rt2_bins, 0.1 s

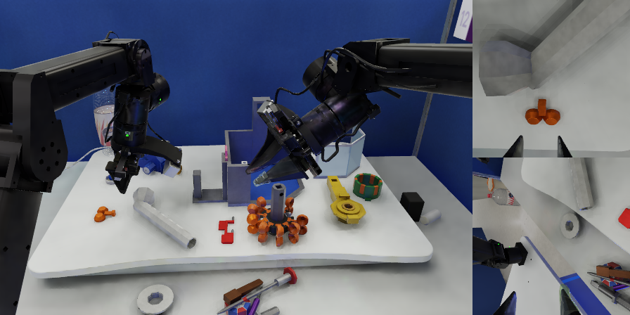R 283 -39 166, -10 81 -57, 28 -53 -80, 29. L 408 205 77, 3 22 -97, -100 1 -3, 26. Camera -209 29 465, 88 -6 -48, -7 -100 0

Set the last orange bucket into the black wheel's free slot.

0 130 136 129 126 141 122 168 129 132 123 129 129 128 180
